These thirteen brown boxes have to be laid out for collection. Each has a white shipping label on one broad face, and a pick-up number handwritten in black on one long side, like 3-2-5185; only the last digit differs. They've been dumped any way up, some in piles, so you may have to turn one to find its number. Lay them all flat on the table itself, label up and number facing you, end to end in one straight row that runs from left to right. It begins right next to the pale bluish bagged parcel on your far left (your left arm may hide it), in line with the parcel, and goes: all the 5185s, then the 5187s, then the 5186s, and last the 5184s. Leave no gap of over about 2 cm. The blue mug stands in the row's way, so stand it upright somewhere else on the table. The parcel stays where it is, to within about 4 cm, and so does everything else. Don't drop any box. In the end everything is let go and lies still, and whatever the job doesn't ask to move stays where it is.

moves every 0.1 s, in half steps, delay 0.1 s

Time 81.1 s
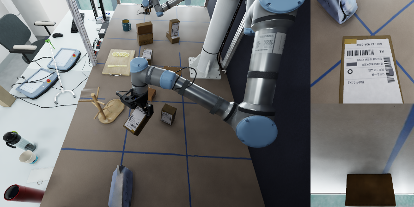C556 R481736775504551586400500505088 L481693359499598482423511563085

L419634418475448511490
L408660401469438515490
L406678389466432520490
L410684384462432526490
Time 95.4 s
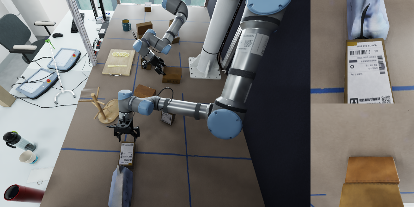C556 R526732484570571489515501599088 L459735336498588452400500505087

R510512501
R506508501
R504502500500500500460
R502500500500500500460
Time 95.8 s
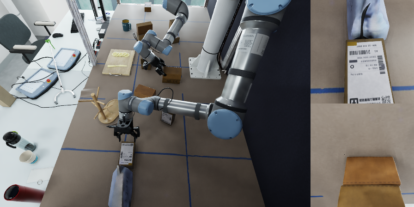C556 R527733484570570490514500599088 L459735336498588452400500505087

R502496500500500500460
R500494500
R500482502500500500460
R500472502500500500460
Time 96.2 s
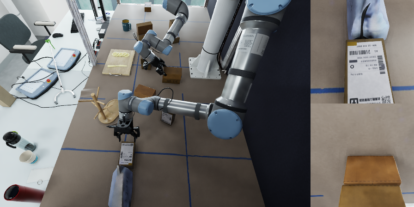C556 R527732484570570490514500599079 L459735336498588452400500505087

R500464502500500500460
R498458504500500500460
R497462506
R495472507
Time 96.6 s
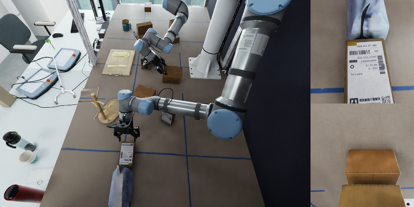C556 R528728484570570490513500599079 L459735336498588452400500505087

R495484507
R494492505
R496496504
R496500504
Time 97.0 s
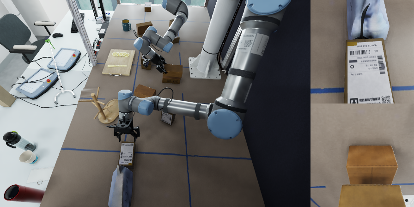C556 R527726484570570490513500599079 L459735336498588452400500505087

R496500504
R496500504
R496502504
hold
hold
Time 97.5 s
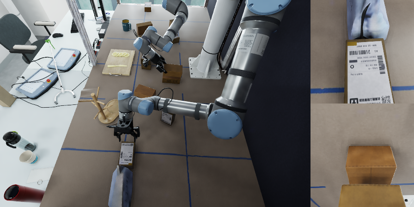C556 R527725484570570490514500599079 L459735336498588452400500505087

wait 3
R498498502
R489496511502502504490
R477492528505504508490
R461486548509506511490
R445480572512508517490
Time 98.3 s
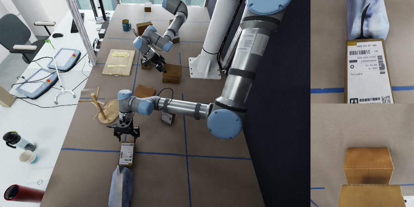C556 R526725486569571490514500599079 L459735336498588452400500505087

R429472596516512520490
R418462621519516524490
R410452644521518528490
R408440666523522532490
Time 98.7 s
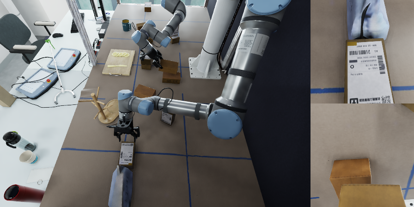C556 R516721498562578492520494598079 L459735336498588452400500505087

R408428688524524536490
R412416708526526540490
R420404725526530542490
R432394740528532543490
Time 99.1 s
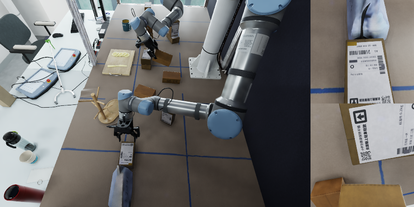C556 R505713521549587495531488594079 L459735336498588452400500505087

R452414686522524534490
R465408694522526534490
R476398703522528534490
R487384726522532538490
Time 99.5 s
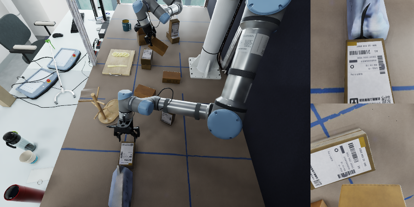C556 R499702546534594499543485589079 L459735336498588452400500505087

R494406681517526530490
R505398692517526532490
R518394699518528534490
R530382714520530536490
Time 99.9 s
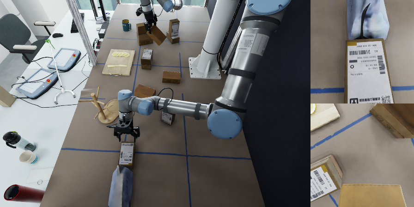C556 R498690567522597503554485583079 L459735336498588452400500505087

R543374723520532538490
R554374718518532538490
R561380707518530536490
R565388688516528535490
